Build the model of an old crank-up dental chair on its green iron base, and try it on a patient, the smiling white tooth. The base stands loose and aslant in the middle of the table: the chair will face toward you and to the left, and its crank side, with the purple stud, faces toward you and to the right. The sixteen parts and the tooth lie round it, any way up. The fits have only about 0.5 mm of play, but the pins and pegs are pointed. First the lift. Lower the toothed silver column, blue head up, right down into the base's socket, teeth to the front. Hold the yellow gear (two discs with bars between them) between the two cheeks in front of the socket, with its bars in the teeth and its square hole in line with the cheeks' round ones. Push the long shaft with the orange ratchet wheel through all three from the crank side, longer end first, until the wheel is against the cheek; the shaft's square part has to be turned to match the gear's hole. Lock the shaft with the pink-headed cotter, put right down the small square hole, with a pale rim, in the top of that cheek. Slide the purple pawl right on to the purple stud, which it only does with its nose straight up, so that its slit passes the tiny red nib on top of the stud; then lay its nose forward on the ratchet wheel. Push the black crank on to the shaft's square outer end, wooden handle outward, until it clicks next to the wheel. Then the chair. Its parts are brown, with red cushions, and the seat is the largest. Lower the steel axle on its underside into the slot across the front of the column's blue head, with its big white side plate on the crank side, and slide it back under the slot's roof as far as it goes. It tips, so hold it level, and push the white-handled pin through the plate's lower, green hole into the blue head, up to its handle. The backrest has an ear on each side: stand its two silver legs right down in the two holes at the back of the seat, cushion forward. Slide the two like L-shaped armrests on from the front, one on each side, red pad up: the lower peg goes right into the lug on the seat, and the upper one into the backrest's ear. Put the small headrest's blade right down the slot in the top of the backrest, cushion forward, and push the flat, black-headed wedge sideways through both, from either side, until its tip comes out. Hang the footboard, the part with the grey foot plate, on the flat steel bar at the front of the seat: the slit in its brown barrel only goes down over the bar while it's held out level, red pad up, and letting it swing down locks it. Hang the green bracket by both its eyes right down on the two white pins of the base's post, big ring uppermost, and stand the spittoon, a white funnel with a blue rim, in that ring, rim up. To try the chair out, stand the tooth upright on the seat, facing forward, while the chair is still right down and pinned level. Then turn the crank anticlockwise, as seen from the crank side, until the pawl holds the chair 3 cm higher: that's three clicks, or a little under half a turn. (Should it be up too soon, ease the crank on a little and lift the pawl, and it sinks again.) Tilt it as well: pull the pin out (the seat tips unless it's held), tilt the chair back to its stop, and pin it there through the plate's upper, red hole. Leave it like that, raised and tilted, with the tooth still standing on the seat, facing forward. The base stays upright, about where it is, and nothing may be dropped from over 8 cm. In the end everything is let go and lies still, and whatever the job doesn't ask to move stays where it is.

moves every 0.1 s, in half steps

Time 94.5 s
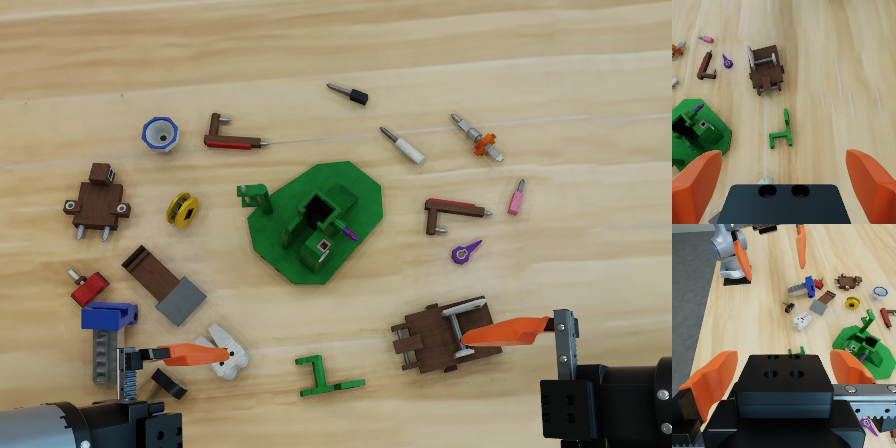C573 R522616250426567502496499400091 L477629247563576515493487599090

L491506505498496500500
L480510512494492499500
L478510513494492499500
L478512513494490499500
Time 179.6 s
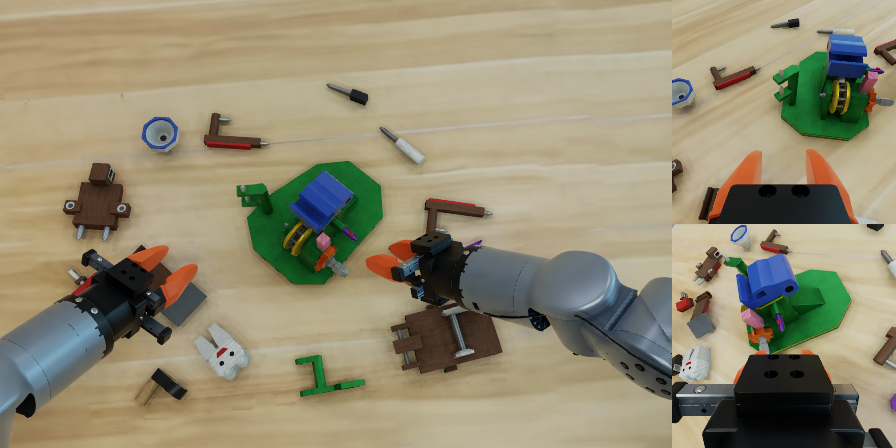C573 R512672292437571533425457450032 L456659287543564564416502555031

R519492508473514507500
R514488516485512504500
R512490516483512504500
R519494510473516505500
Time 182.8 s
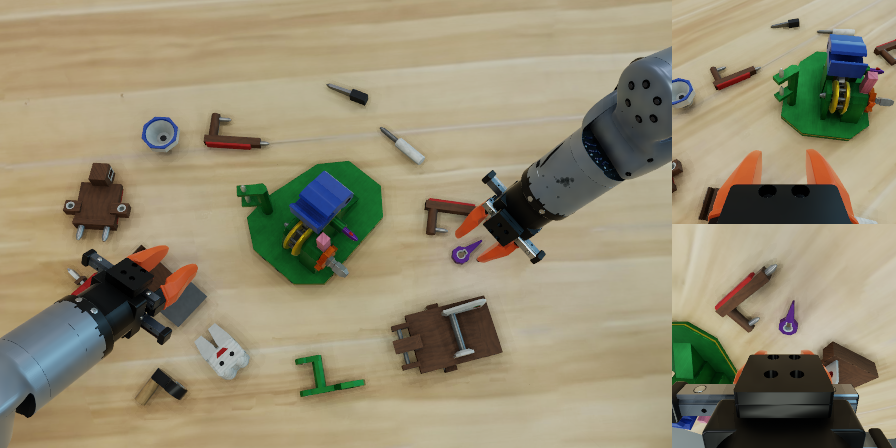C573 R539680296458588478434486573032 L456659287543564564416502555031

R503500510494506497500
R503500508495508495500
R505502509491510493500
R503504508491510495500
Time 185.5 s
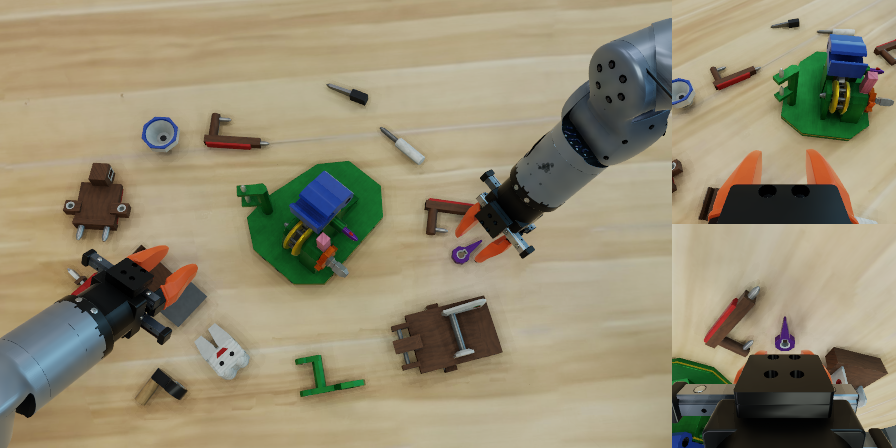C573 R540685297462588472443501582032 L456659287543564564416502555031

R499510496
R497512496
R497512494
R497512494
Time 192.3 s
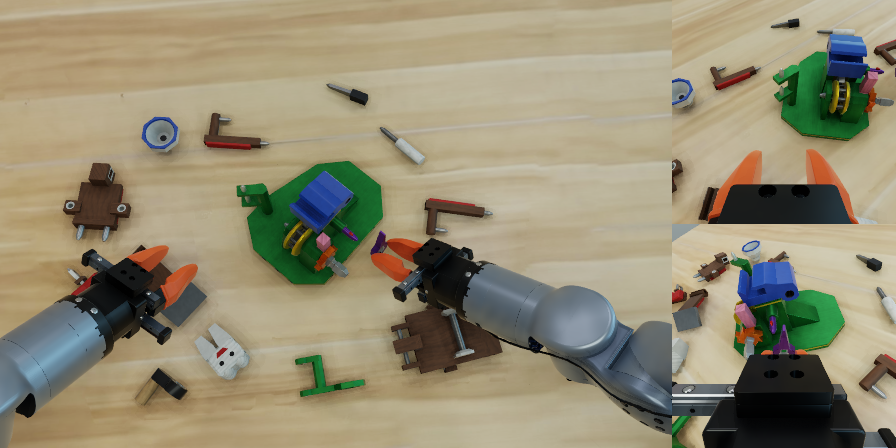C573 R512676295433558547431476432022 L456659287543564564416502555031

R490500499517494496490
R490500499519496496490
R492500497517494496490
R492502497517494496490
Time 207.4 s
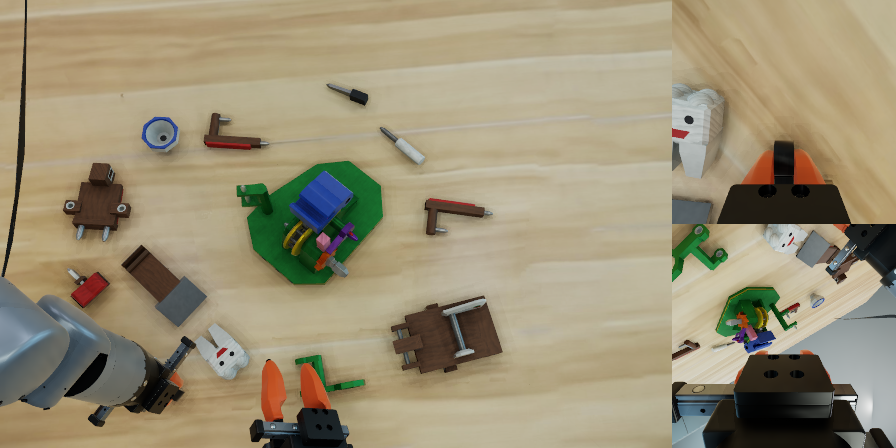C573 R487648260474550583586551496031 L450687254516598488556501583013

L502478502
L501480504
L499474506500498498490
L499470508
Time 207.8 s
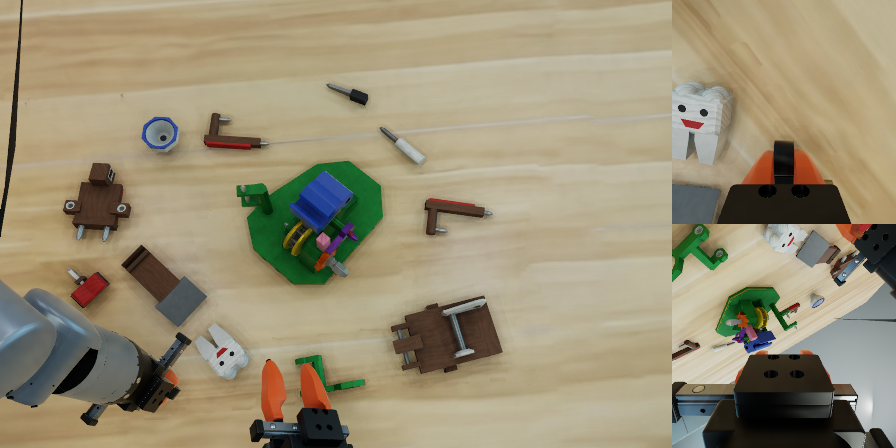C573 R487648260474550583586551496031 L450682254517598488556501583013

L497470508500496498490
L499468508
L499468508
L499480506500498498490
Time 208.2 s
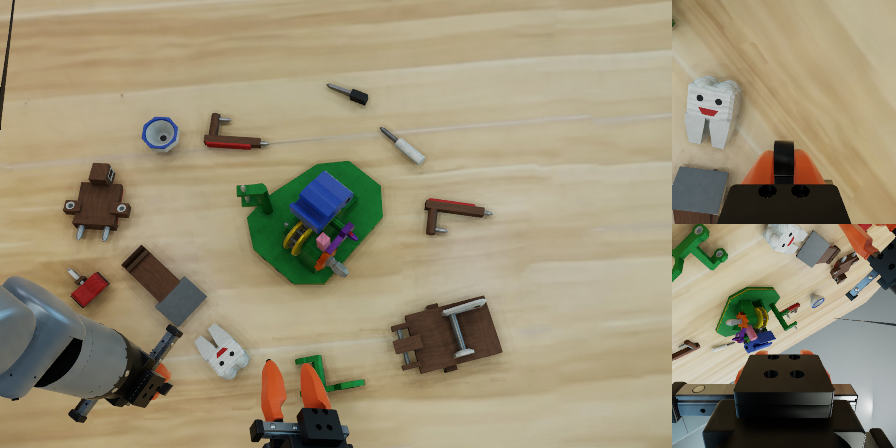C573 R487648260474550583586551496031 L449676255517598488554501584013

L503480506501494496490
L503474506499492496490
L505468509499494496490
L505470511501494496490
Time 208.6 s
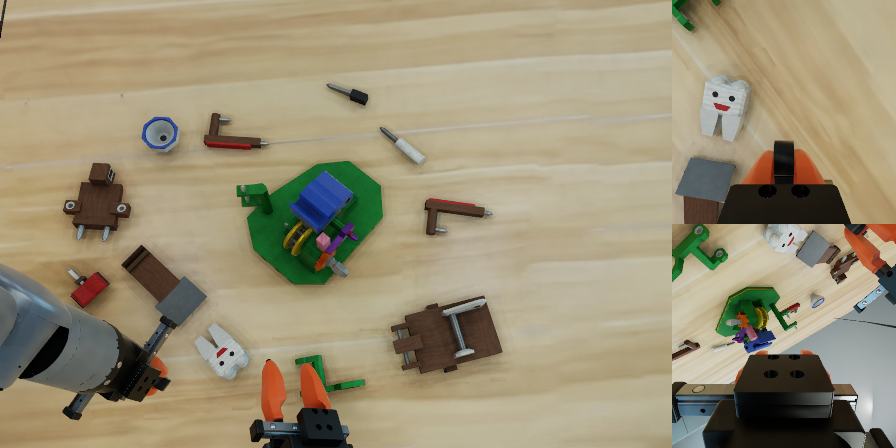C573 R487648260474550583586551496031 L450671256520597487550501586013

L505470511501492496490
L505470509499492496490
L505474509501494496490
L505474509499488494490
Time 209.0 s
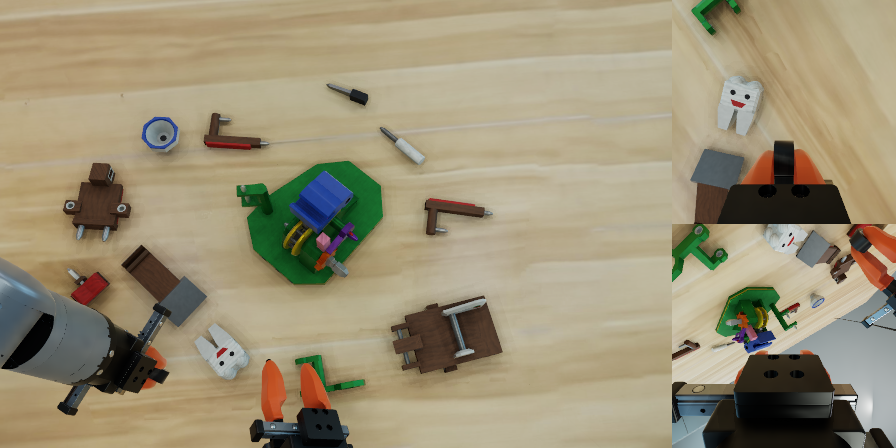C573 R487648260474550583586551496031 L451666258523596488545501589013

L507470509495482493490
L507470511495480493490
L505478509499484494490
L505478509497482494490
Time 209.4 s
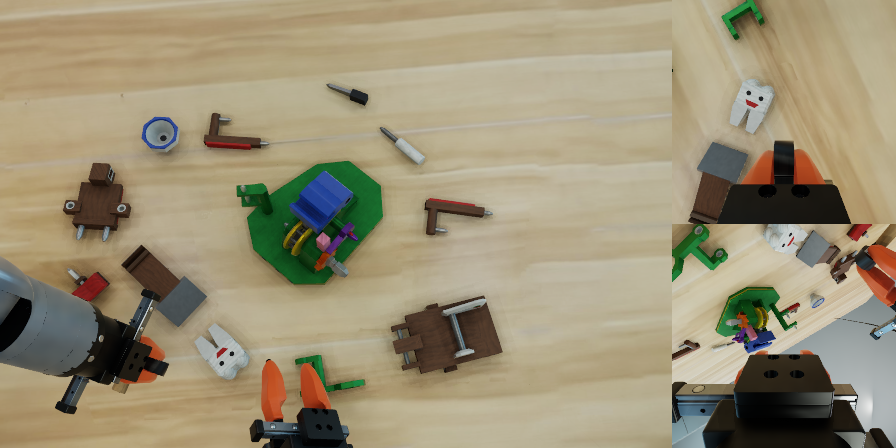C573 R487648260474550583586551496031 L452661259529595488533502594013

L509474509493478491490
L509476511495478491490
L507476511495478493490
L509472511493478493490
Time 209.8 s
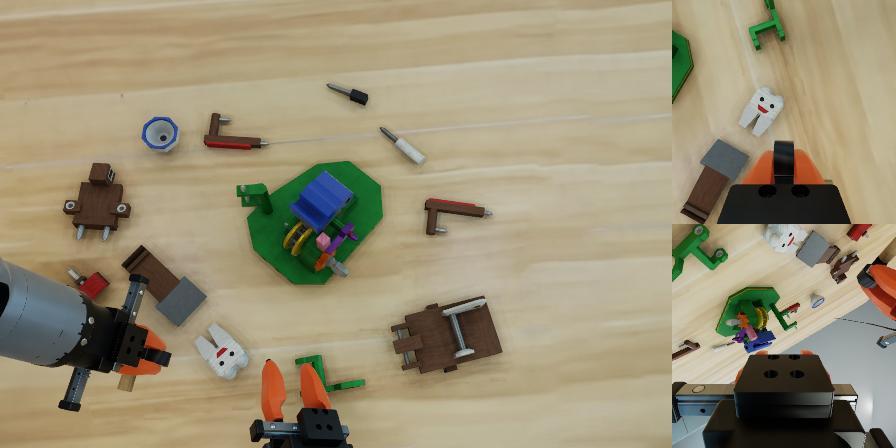C573 R487648260474550583586551496031 L454656261536592488517506598013

L509474509493480493490
L511478511491478491490
L511476511491476491490
L509480511493480493490
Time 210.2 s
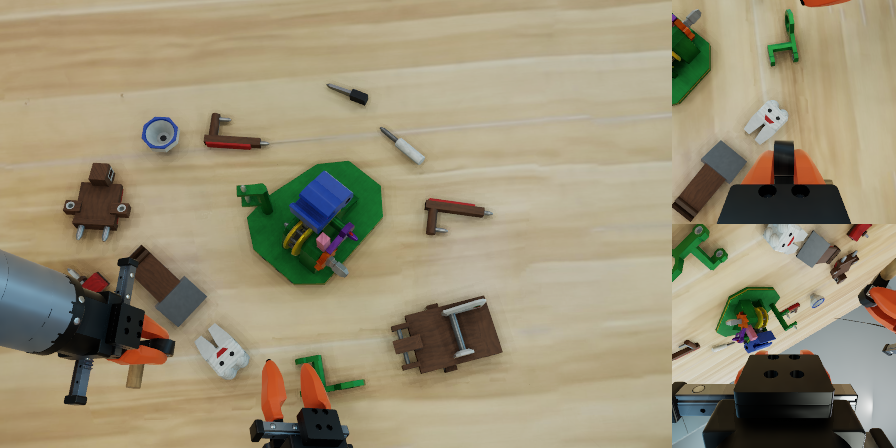C573 R487648260474550583586551496031 L456652263544589488501513599013

L511480511491480493490
L512478514489476493490
L510482513491480495490
L510484513489480493490
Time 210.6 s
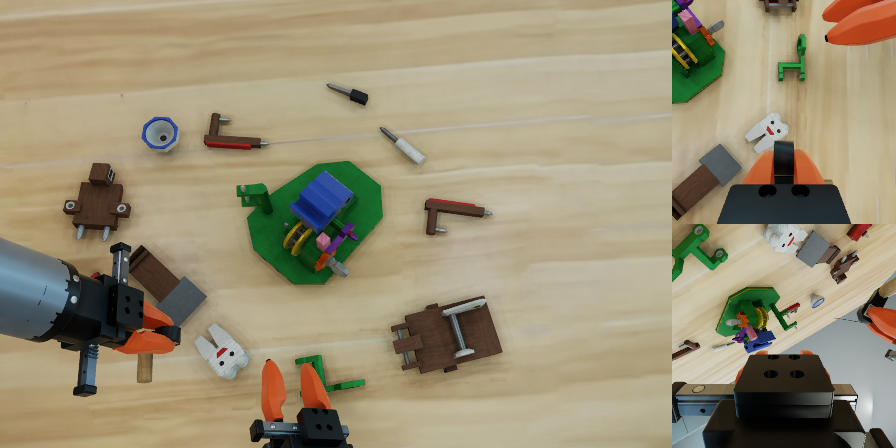C573 R487648260474550583586551496031 L459648265550586489486521597013

L514482516485474490490
L511488511491482495490
L512490514491482495490
L518488518485474490490
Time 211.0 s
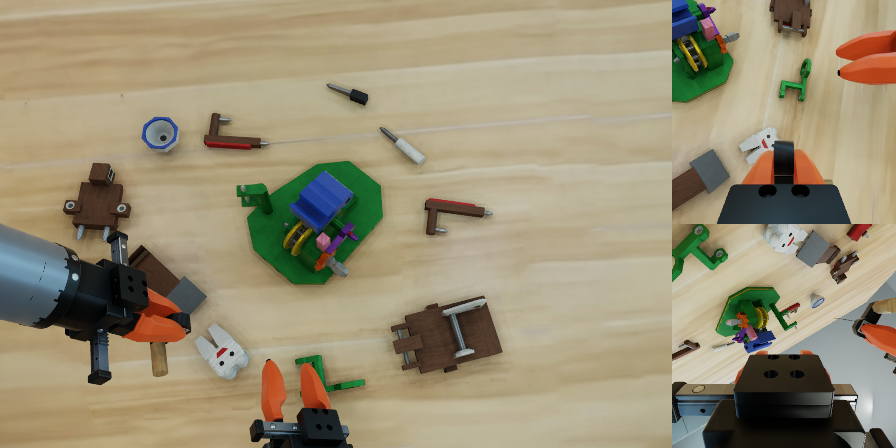C573 R487648260474550583586551496031 L462645267557582489472531591013

L510494513491484493490
L511498511489482495490
L518496516481474492490
L518500518479472489490
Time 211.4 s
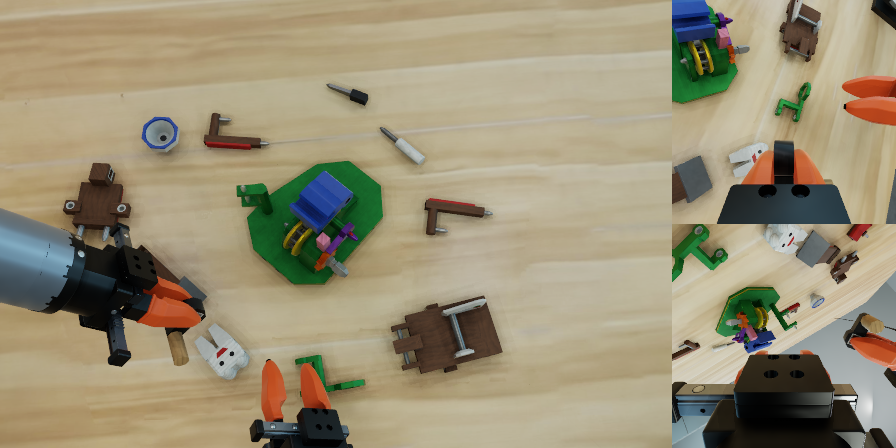C573 R487648260474550583586551496031 L465644270563577490459543580013

L520504521479472489490
L518510516479474489490
L518512514479476489490
L511508509487486494490
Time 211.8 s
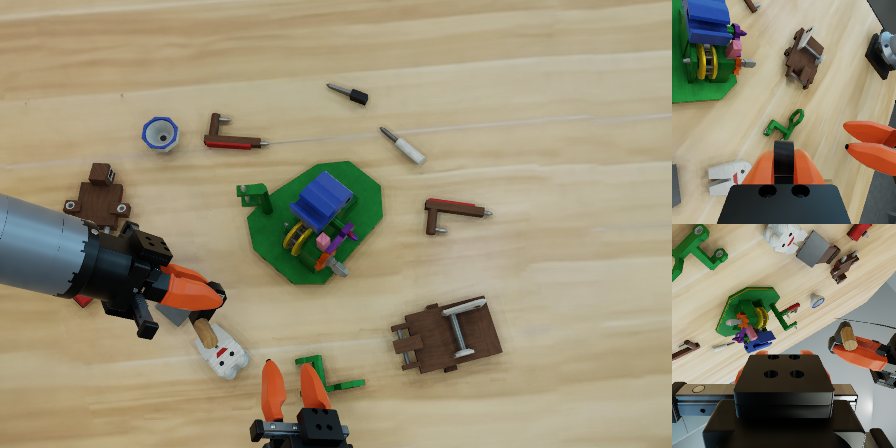C573 R487648260474550583586551496031 L470646274570571492450558564013

L511510507489486493490
L519512510483480490490
L511512505485486492490
L514514504487486490490
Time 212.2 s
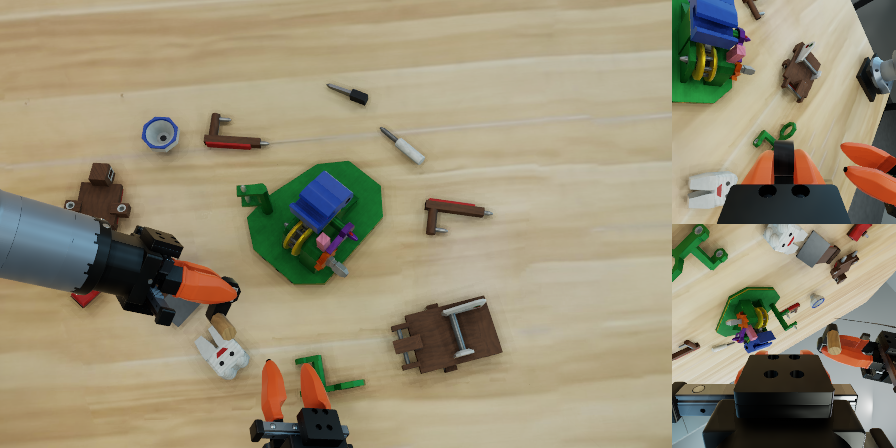C573 R487648260474550583586551496031 L473648276576565493447567552013

L520516505483482488490
L516514502485488490490
L516512498485490490490
L521512497485488488490
